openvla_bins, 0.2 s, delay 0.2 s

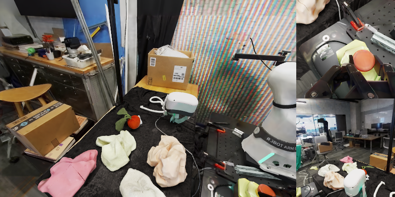R 370 294 365, -27 32 91, 91 -22 35, 41. Camera 566, 3 -82 -56

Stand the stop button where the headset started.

128 128 128 128 128 128 3
